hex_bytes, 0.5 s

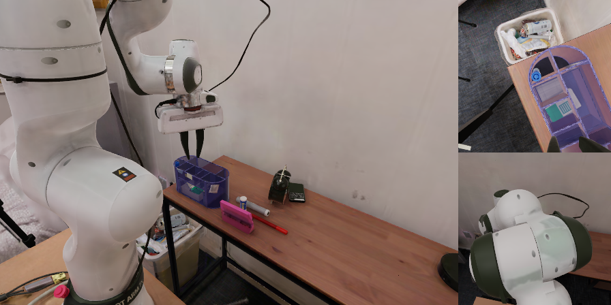R -116 438 789, -2 100 -5, 90 4 44, 26. Camera 616, 0 48 88, 100 0 0

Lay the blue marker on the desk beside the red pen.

9D96D68197CA6B988DAF0
